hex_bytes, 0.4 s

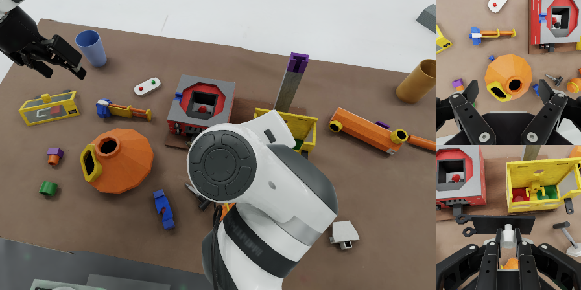R 61 547 267, 16 86 48, 96 -3 -28, 21. L -317 463 404, 25 97 7, 94 -23 -24, 88. Camera 763, 1 89 46, 100 -1 0

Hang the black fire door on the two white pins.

6FD6248717F490080FFEE800800800800800800000
